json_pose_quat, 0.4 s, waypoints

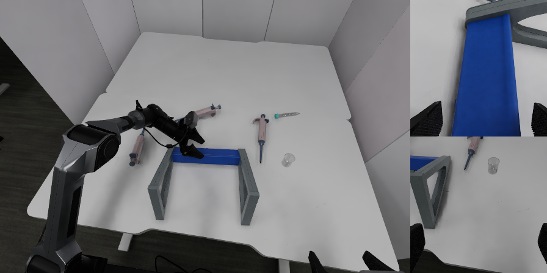R 99 -281 249, 82 12 -56, 16 -99 1, 101. L 428 55 55, -8 -76 -64, -96 -12 26, 76. Camera 24 -25 710, 57 9 -82, 15 -99 0
{"right": {"position": [0.099, -0.281, 0.249], "rotation": [0.033, -0.881, -0.072, -0.466], "gripper": 0.101}, "left": {"position": [0.428, 0.055, 0.055], "rotation": [0.359, 0.715, -0.556, 0.225], "gripper": 0.076}}

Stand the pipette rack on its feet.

{"left": {"position": [0.423, 0.039, 0.026], "rotation": [0.371, 0.708, -0.558, 0.224], "gripper": 0.075}}
